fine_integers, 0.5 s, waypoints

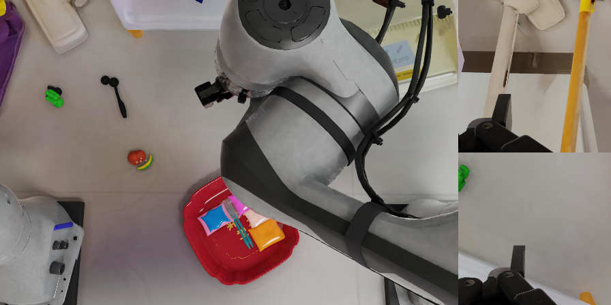R 224 -9 239, 19 10 -98, -48 88 -1, 67. L 350 446 416, 51 0 -86, -2 100 -2, 89. Camera -13 -4 860, 21 1 -98, 1 -100 -1
22438,-892,23904,-7329,28412,681,6700,35046,44614,41577,-340,26107,-130,8874

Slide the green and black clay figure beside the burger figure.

23126,7132,21148,-8652,27924,606,5190,35046,44615,41578,-340,26107,-130,8875
